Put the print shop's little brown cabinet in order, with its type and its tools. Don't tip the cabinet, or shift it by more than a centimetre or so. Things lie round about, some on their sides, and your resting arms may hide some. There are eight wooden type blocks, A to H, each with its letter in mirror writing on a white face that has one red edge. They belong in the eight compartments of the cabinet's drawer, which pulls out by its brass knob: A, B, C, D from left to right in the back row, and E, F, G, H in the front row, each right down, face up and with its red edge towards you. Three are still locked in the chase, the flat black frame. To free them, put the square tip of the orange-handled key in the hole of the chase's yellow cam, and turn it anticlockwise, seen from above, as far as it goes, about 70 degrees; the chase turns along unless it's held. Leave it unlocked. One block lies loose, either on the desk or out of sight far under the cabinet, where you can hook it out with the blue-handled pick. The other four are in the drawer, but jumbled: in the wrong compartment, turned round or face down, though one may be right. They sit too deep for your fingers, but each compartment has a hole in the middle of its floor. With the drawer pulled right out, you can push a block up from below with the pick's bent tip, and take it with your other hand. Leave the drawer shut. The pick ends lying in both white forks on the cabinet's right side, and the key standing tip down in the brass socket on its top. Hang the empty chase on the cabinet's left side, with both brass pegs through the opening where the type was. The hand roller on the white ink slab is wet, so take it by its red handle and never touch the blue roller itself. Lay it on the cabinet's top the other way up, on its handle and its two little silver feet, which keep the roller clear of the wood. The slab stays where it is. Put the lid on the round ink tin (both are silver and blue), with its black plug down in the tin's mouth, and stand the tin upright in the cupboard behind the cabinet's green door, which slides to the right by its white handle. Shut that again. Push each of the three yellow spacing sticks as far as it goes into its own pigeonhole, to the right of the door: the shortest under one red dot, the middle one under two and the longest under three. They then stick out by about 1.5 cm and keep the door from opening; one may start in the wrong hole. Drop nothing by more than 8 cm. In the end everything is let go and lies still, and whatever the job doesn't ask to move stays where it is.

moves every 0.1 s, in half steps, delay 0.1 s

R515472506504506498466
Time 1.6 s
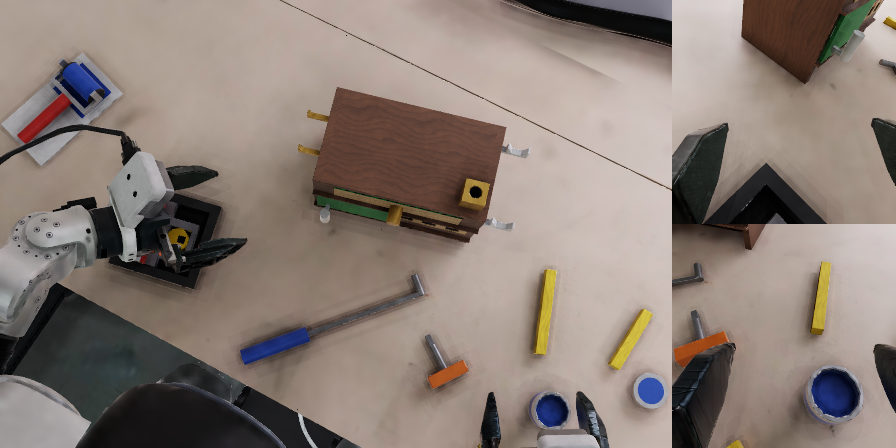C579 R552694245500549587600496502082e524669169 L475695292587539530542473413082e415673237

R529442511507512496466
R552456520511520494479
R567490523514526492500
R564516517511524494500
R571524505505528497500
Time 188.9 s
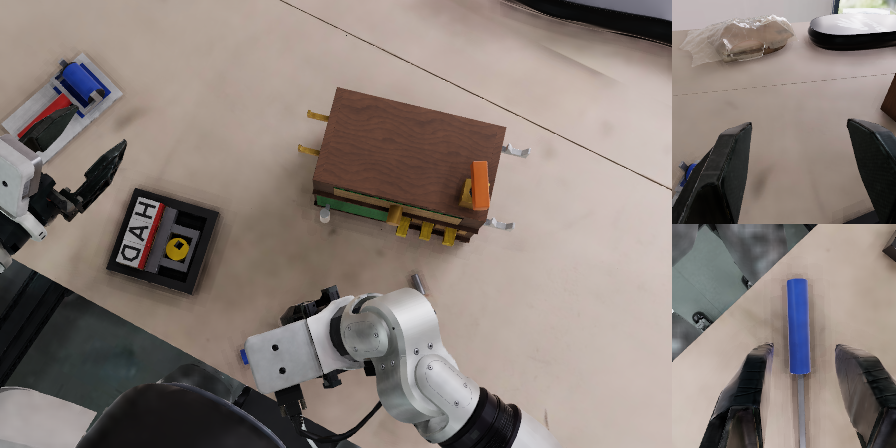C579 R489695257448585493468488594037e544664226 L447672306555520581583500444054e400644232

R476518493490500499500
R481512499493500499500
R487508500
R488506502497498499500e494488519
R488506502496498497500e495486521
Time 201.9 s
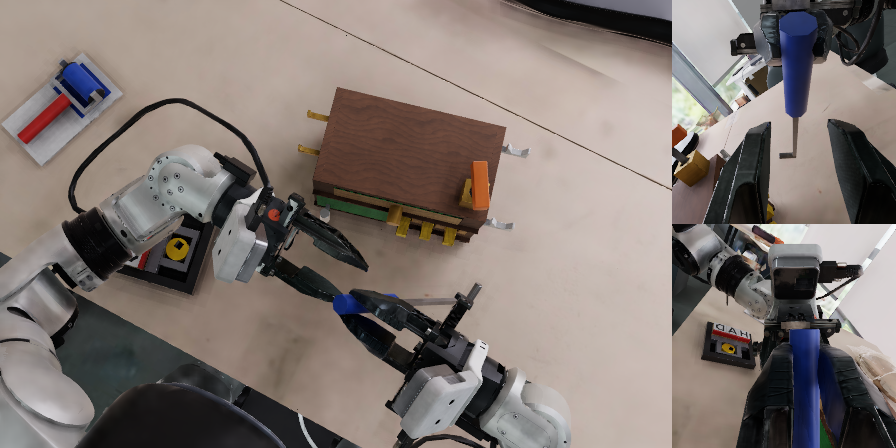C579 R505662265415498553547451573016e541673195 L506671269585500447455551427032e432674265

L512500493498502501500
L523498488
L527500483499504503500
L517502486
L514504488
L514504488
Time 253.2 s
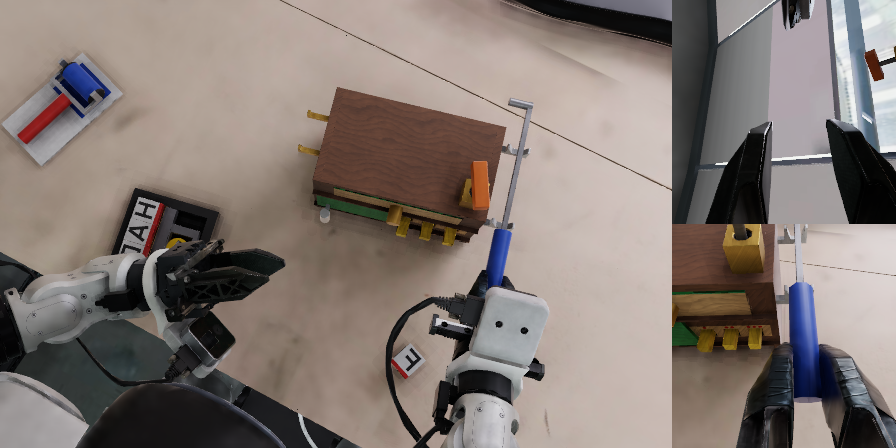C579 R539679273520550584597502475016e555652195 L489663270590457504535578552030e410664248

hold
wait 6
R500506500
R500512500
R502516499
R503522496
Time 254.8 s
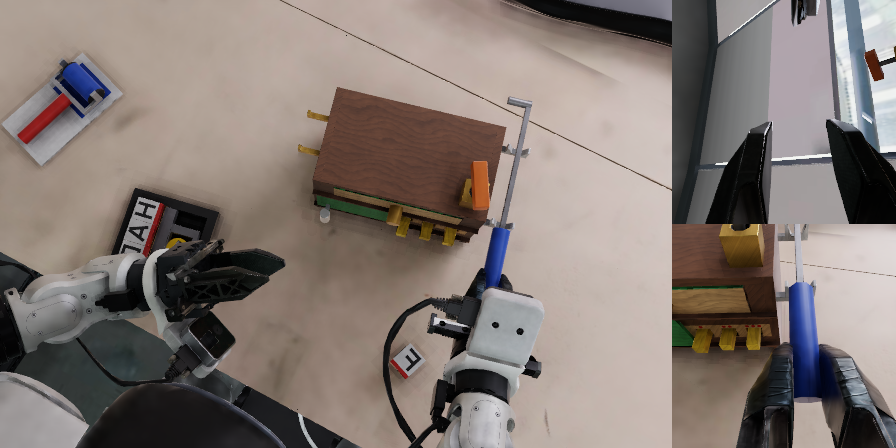C579 R540682273521549585597502475016e554654195 L489663270590457504535578552030e410664248

R501512497
R500510496
R500508496
R500508496
R498508496
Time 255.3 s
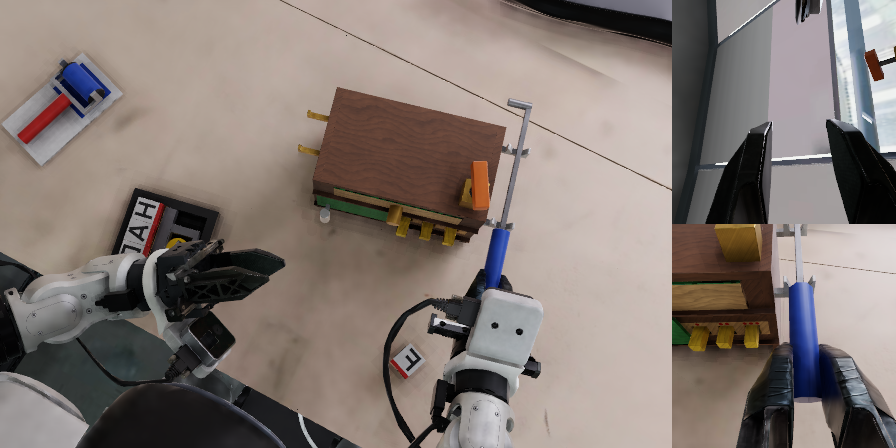C579 R540683273521549585597502475016e553655195 L489663270590457504535578552030e410664248

R499506498
R499504498
hold
hold
hold
R500502500500498500514 L500500500498500501505
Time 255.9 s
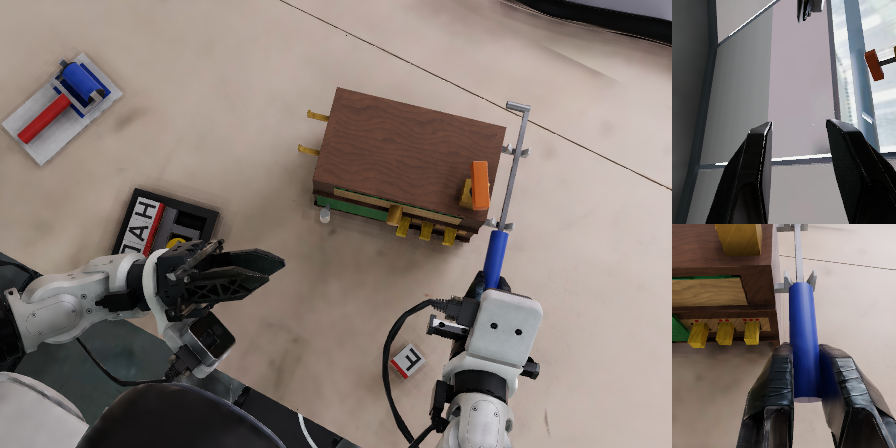C579 R540684273521549585597502475016e553655195 L489663270590457504535578552030e410664248

R500502500500498500513 L500500500498500501505
R502500499500498500511
hold
hold
hold
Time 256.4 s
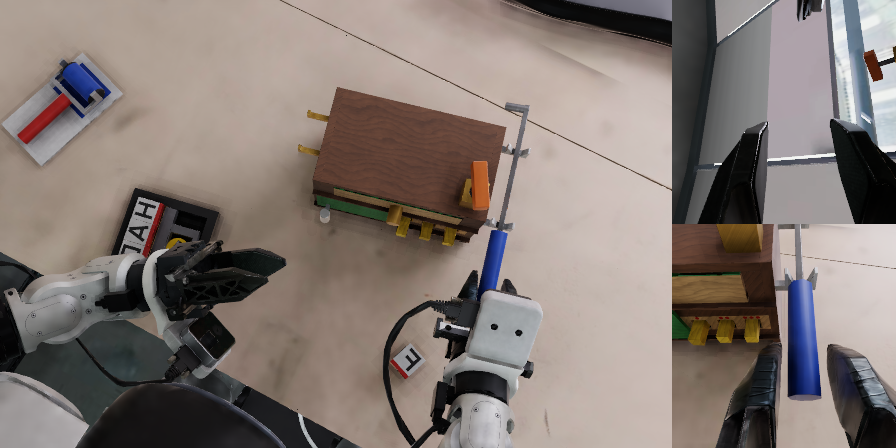C579 R539684273520550585597502476028e553654194 L489664270590457504534578552034e410664249

hold
R500490496 L512500509491498512500
R498478492 L524500519481496524500
R494466489 L531500524473496531500
R494460489503500501500 L533502527472494531500
R513452511516502496500 L533512527472494531500
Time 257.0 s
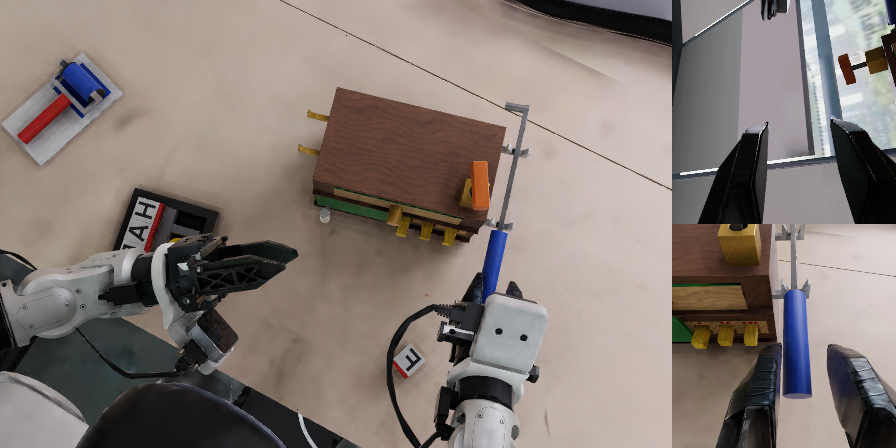C579 R540679271521549585597501476028e554652194 L494664274596475512518589541034e409662252

R531448531527504492500 L533518527472494531500
R549450548536506487500 L533530527471494534500
R558456552537508484500 L534540525471494534500
R543472536526506488500 L522532515480496522500
R535472515508508489500 L522538515480496522500
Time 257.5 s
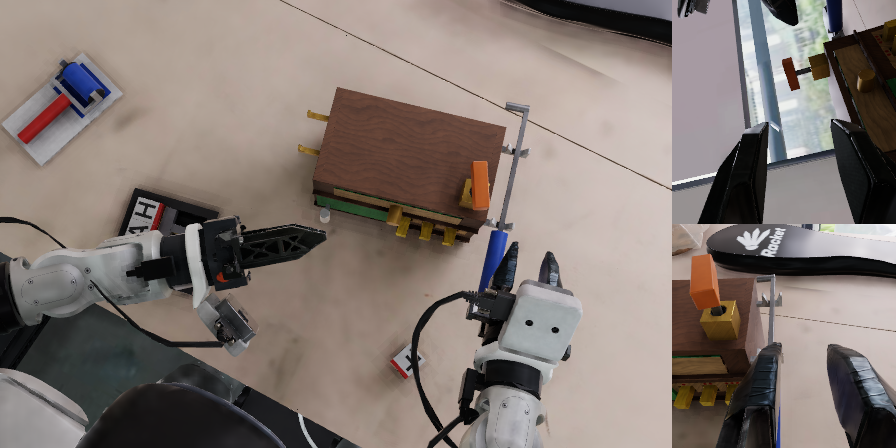C579 R549671279527529592596500472028e554652194 L500670279598500519495597523034e412661257

R530470502497508490500 L521546518478496523500
R524474498494508494500 L521540518481496520500
R499490489492502502500 L519536514486496517500
R482498485491498505500 L521528514491496512500
R476500481489496506500 L524522514493498508500
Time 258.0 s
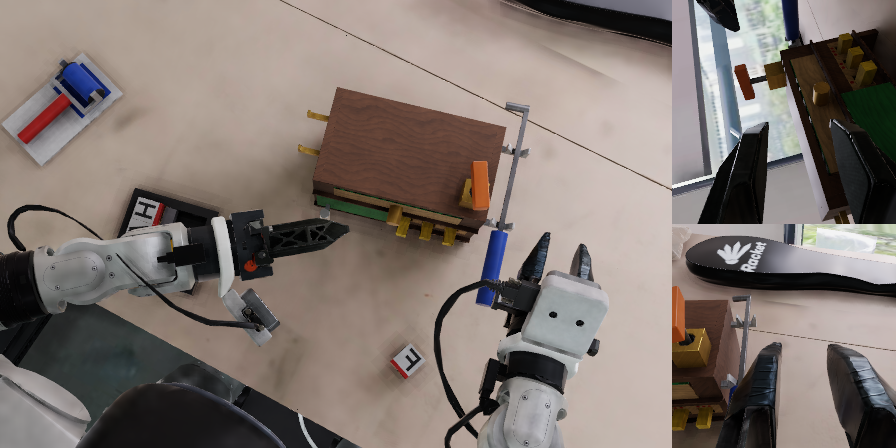C579 R552667278532530590595495468028e555649194 L504677282597515520482598512034e415664260

R478504485491496505500 L518520513495498507500
R482504487492498507500 L516516512497498506500
R484504488494498506500 L515512507496498505500
R486504487493498504500 L516510509
R486504487493498504500 L515510510497498504500
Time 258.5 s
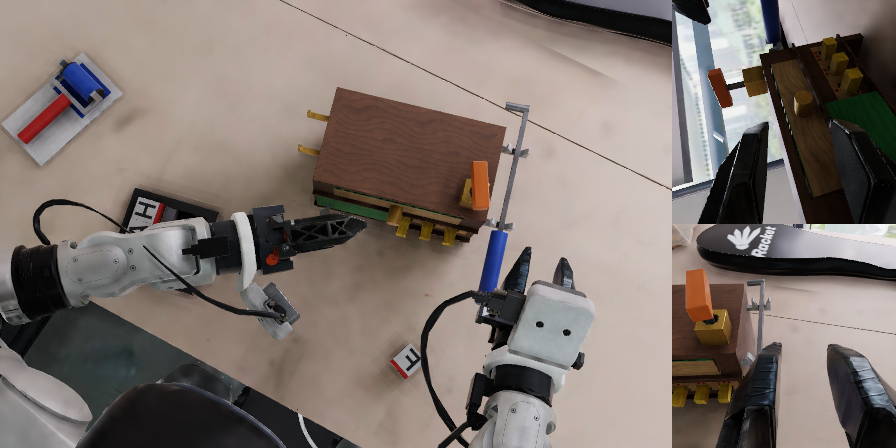C579 R548667275529536589596497471028e555647193 L508681283596521520477597508034e419667262

R487504489495498503500 L513508511
R492502493 L508504507
R496500497 L506500506
L505496504
L505496504
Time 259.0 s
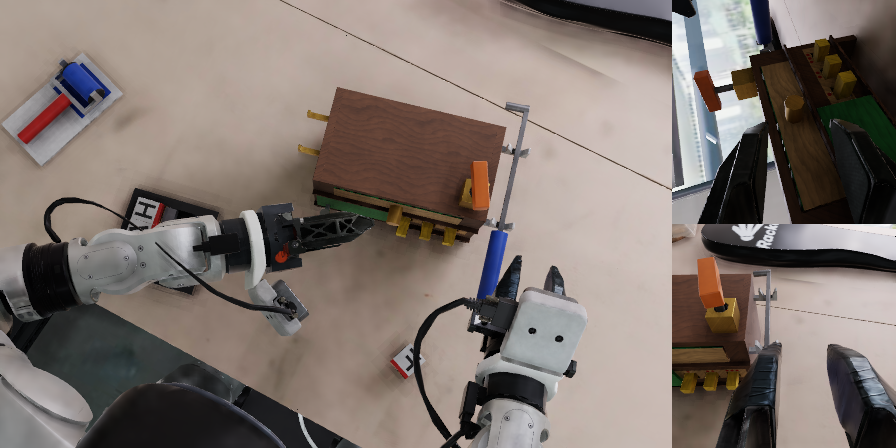C579 R546668274527539588596498472028e555646193 L509682284595523520475597506034e421668263

L505494504
L505494504
L503496505
L502498504
hold
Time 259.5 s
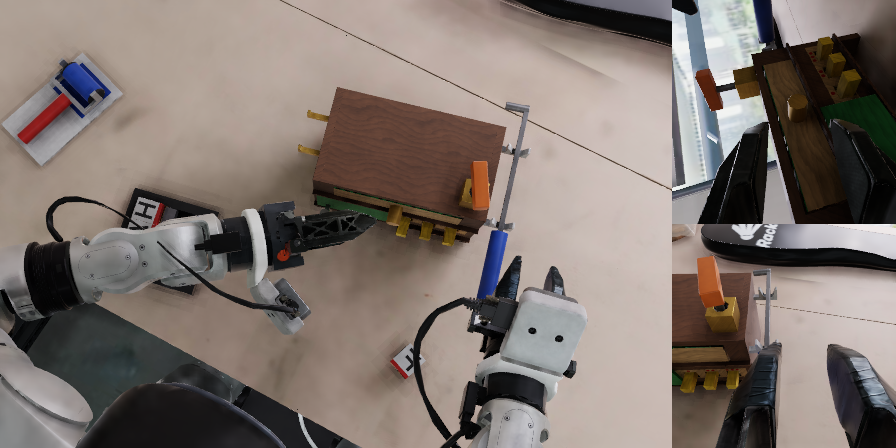C579 R546668274527539588596498472028e555646193 L510682285595523520476597507034e422668263

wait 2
L512504505498500501500
L521506509
L524510510
L513510507
L509508504
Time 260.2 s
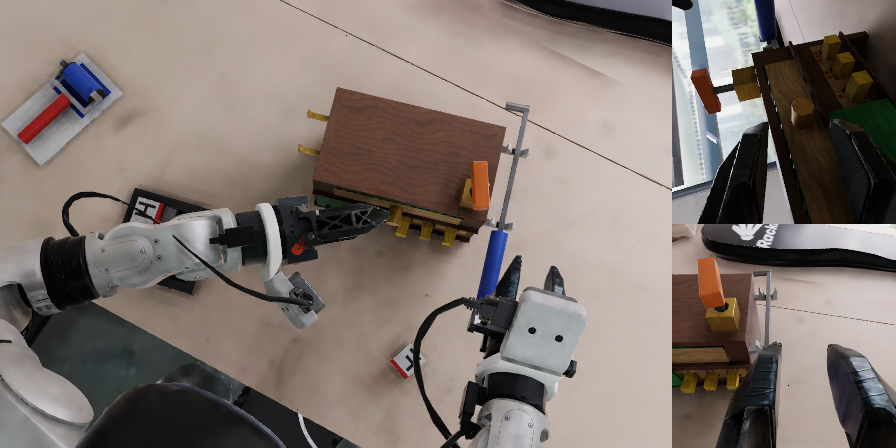C579 R546668274527539588596498472028e555646193 L513683286595522520476597506034e425670265

L511506503
L514504501
L517506502
L515506503
L511504503
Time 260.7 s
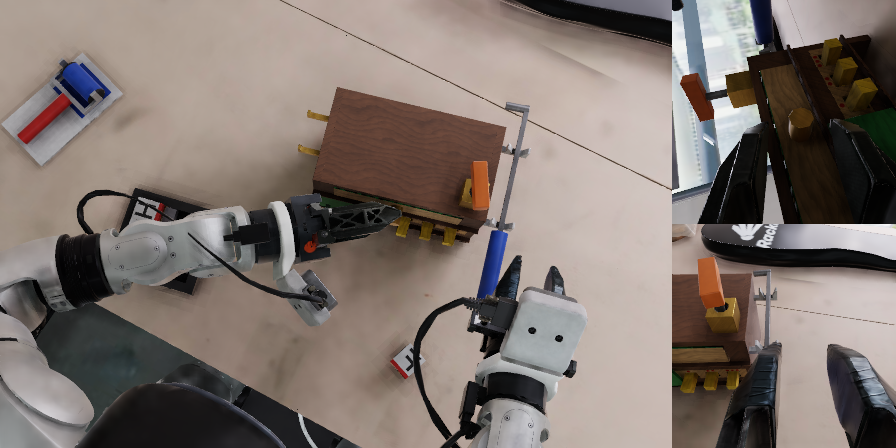C579 R546668274527539588596498472028e555646193 L516683287595523520476597505034e427671265

L504504503
hold
hold
hold
L502498499503500501466
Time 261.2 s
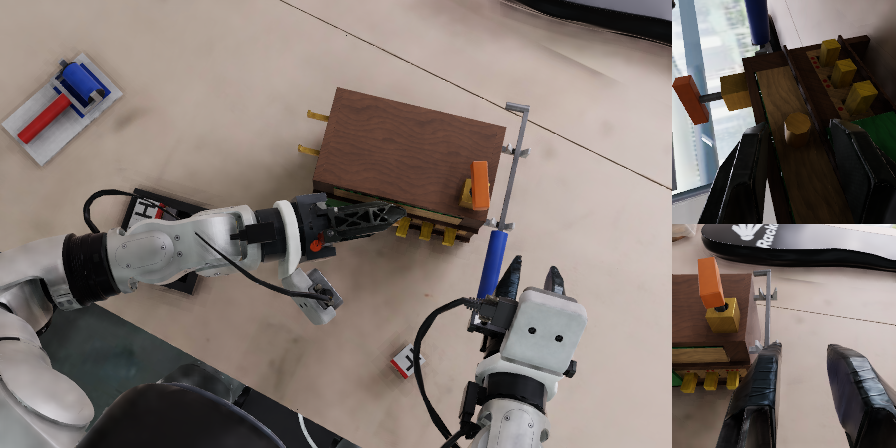C579 R546668274527539588596498472028e555646193 L517684287595523520475597505034e428671266

L502498499503500501466
L500498500501500502479
L500502500501500502487
L500502500500500500487
L500502500500500500487
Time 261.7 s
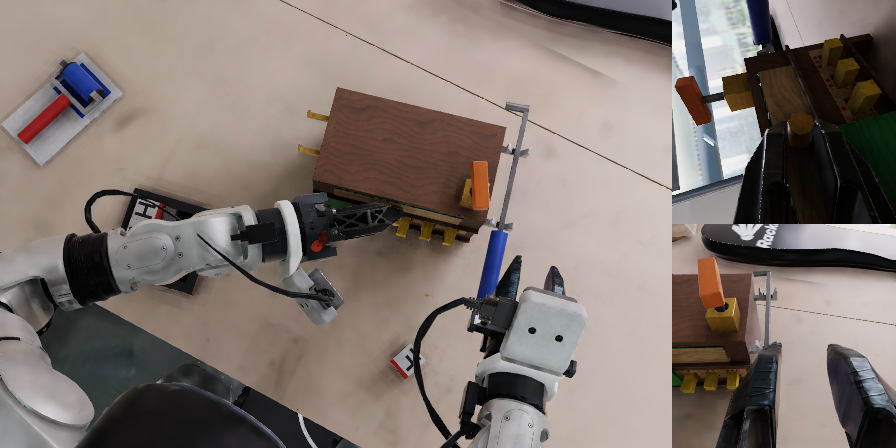C579 R546668274527539588596498472028e555646193 L517684287595523520475597506014e428671265

L494500476
L488500449
L484500433
L485500435
L489500451
L491500459
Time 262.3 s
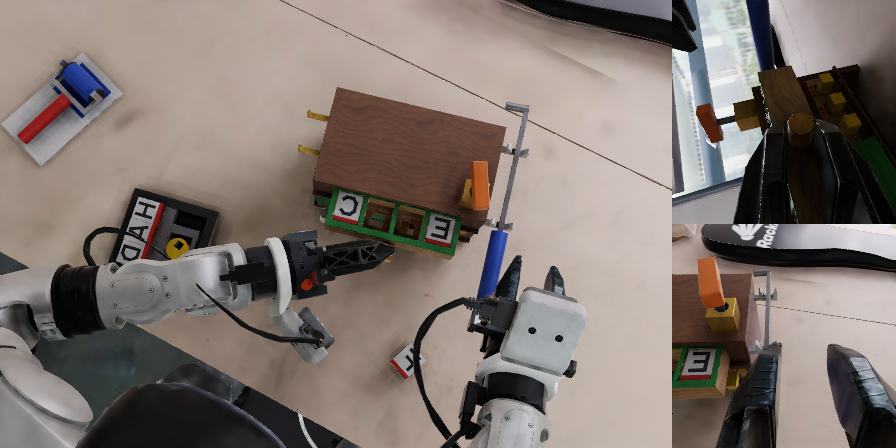C579 R546668274527539588596498472028e555646193 L515684277595523521475597506014e425673260

L491500464
L492500465
L493500470
L495500473
L494500476
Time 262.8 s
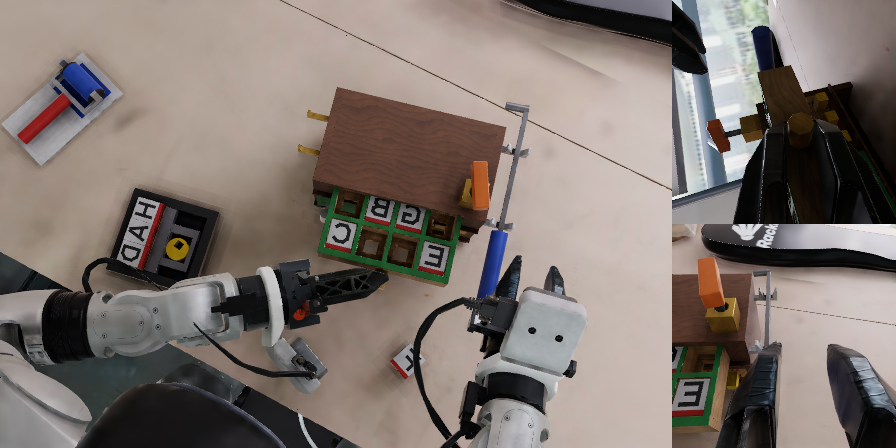C579 R546668274527539588596498472028e555646193 L513684271595523521475597506014e423674256

L495500478
L495500478
L495500478
L496500484
L498500488
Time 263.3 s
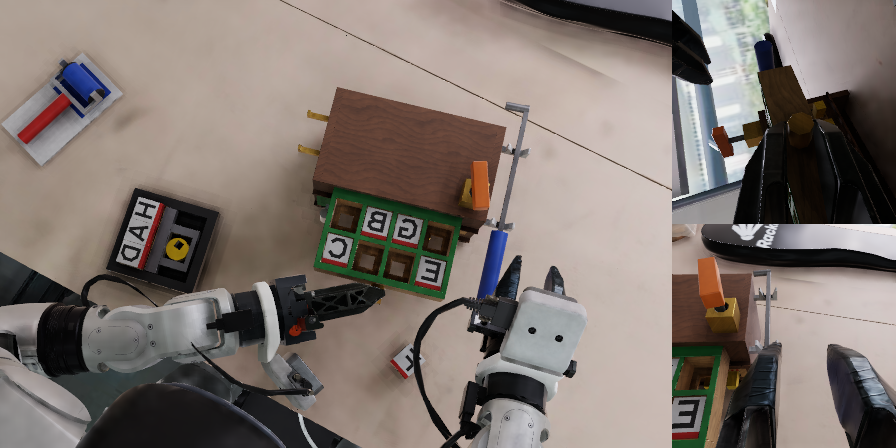C579 R546668274527539588596498472028e555646193 L512684268595523521475597506014e423675254

L498500492
L498500492
L498500492
L498500492
L499500494
L500500496
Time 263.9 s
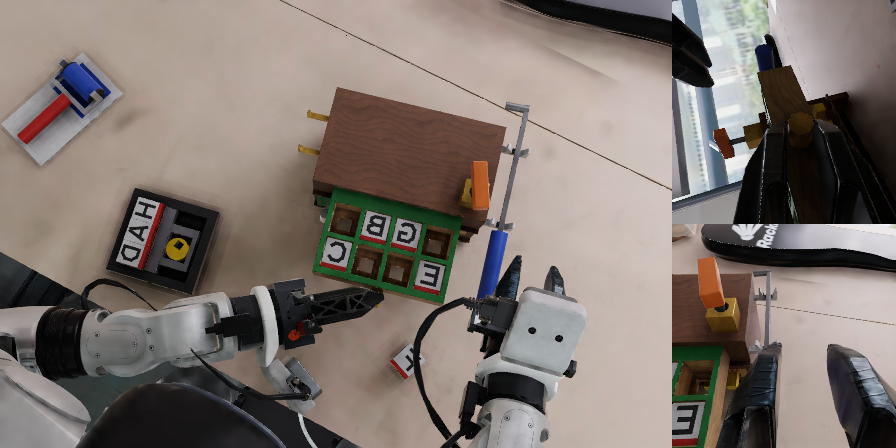C579 R546668274527539588596498472028e555646193 L512684267595523521475597507014e422675253

hold
L499500498497500499517
L499500498497500499517
L499500498498500501515
hold
hold
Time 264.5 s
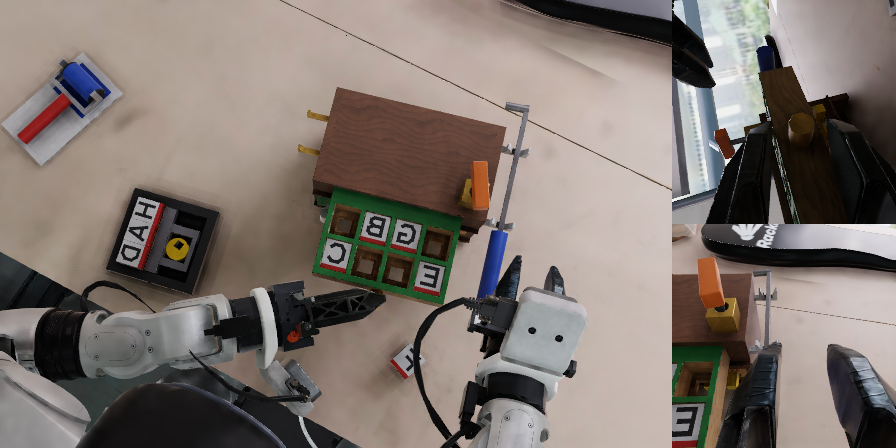C579 R546668274527539588596498472028e555646193 L512684267595523521475597506030e422675253

hold
hold
L497496499
L493490499
L490486499
L488486500
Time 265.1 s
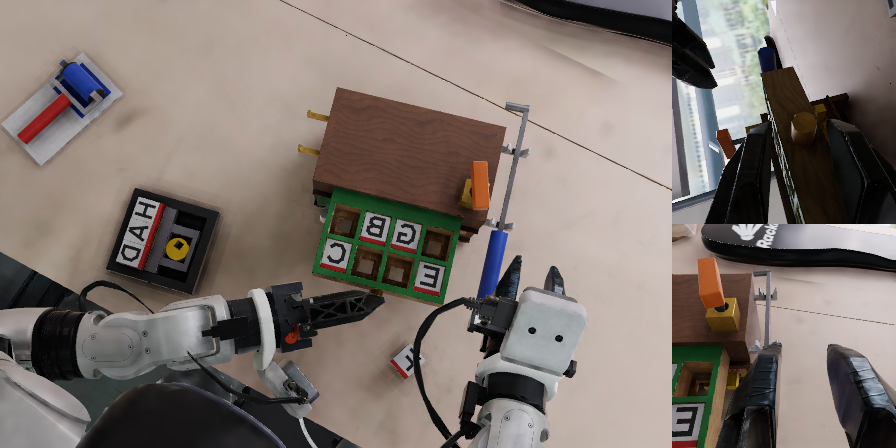C579 R546668274527539588596498472028e555646193 L511683266595524520474596507030e422675253

L490486499
L491484500
L491486500
L488490500
L487492498
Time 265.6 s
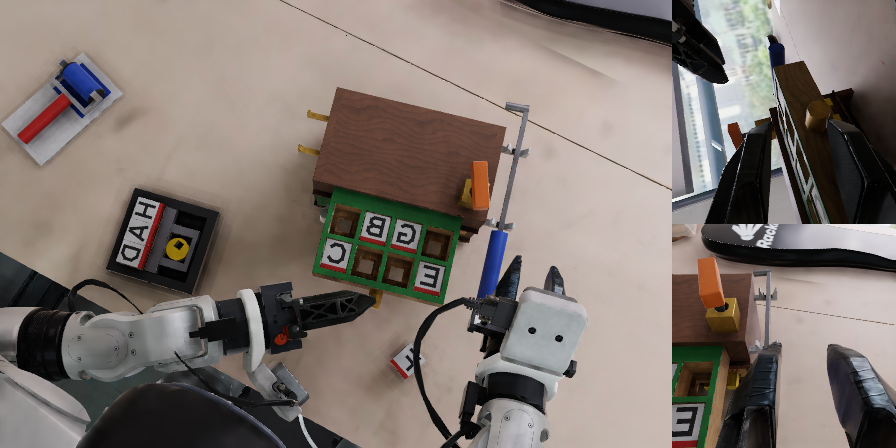C579 R546668274527539588596498472028e555646193 L509680266595524520474596507030e419673253

L486492496
L486490496
L485490497
L485488497
L489490497e490496485
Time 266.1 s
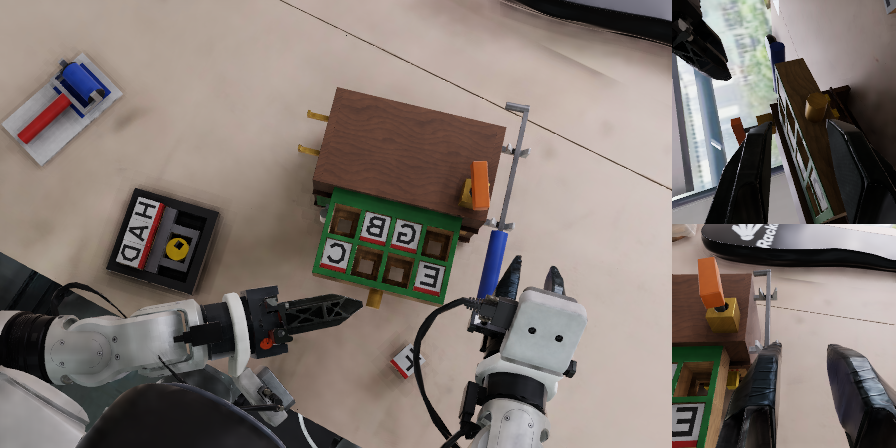C579 R546668274527539588596498472028e555646193 L506679265595524520474596506030e416671252

L491494496e490498482
L490498494
L486502492
L486500492
L486500492
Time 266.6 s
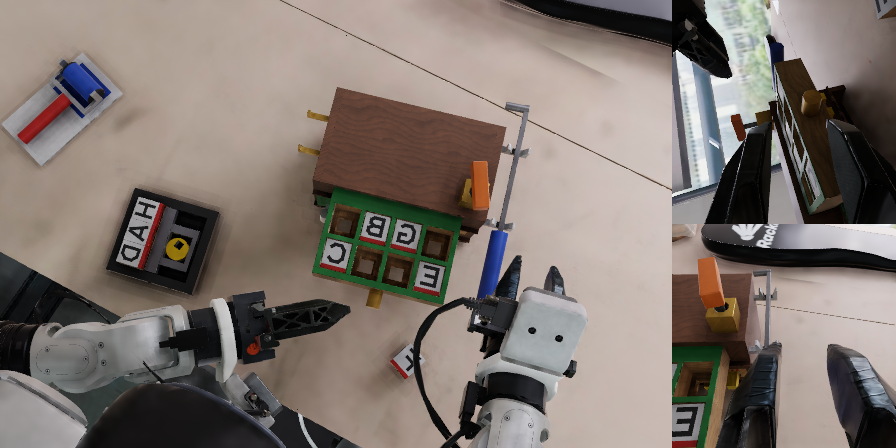C579 R546668274527539588596498472028e555646193 L503679263595525520474596505030e414669249

L486500492
L487500493
L494498497
hold
hold
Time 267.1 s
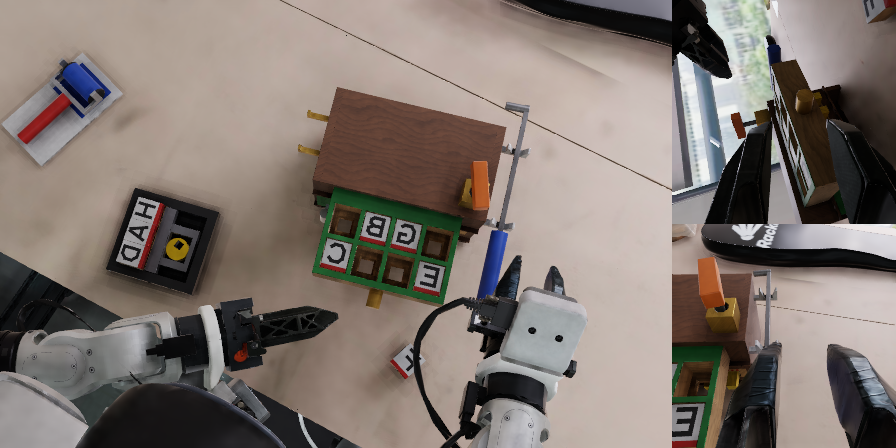C579 R546668274527539588596498472028e555646193 L501679262595524520474596505030e411667247

hold
L485498510489492497500
L471496523476484493500
L463494532466476491500
L462492535463474491500
L463490536463474491500
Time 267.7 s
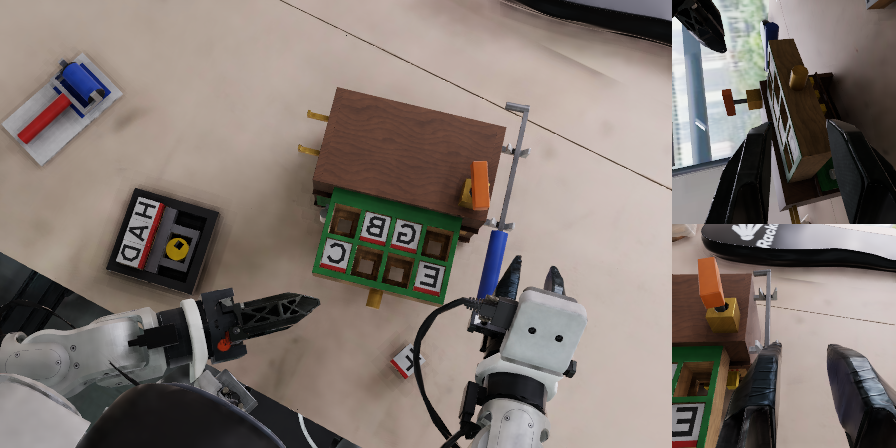C579 R546668274527539588596498472028e555646193 L496679265593524526477597491030e408662246

L461492537463474491500
L461492537464474488500e483474473
L461492537466474487500e484478467
L461490537466474484500
L459494538467474486500
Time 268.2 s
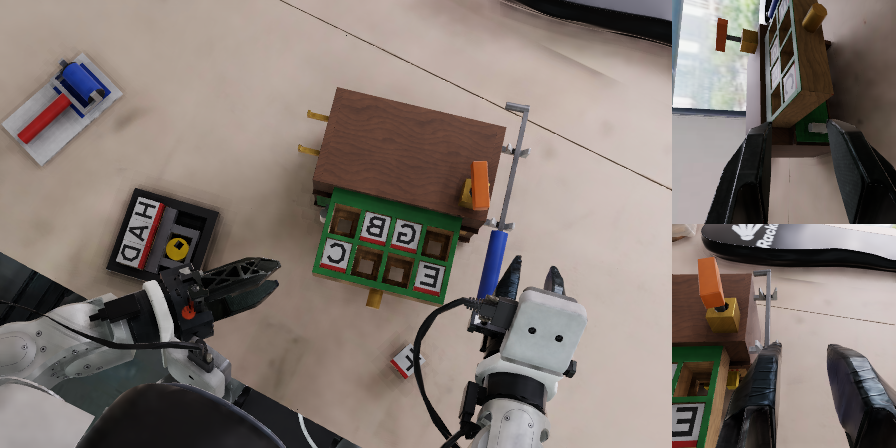C579 R546668274527539588596498472028e555646193 L487677273589526538491591459030e404655240

L459496538466474487500
L459496538467474486500
L459494538466472484500
L458494539468472483500
L458494539469472481500
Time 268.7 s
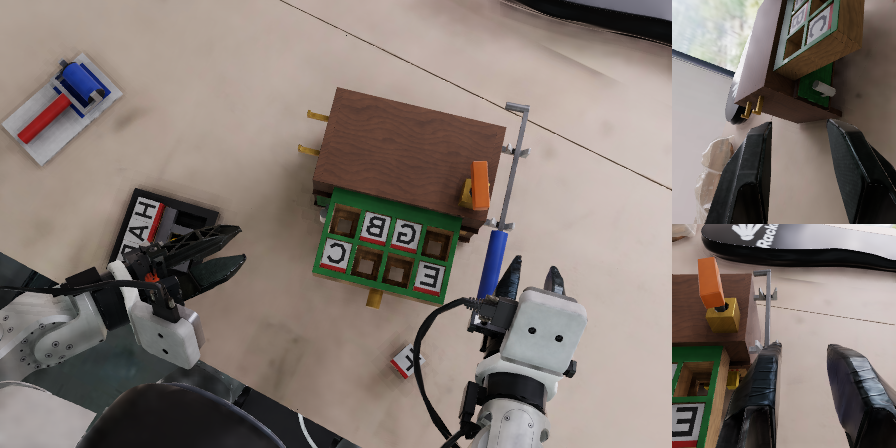C579 R546668274527539588596498472028e555646193 L479676280583527548510578438030e402651236

L455496538469472481500
L455496538469472481500
L455496538469472481500
L455496538470472478500
L452498538471472477500
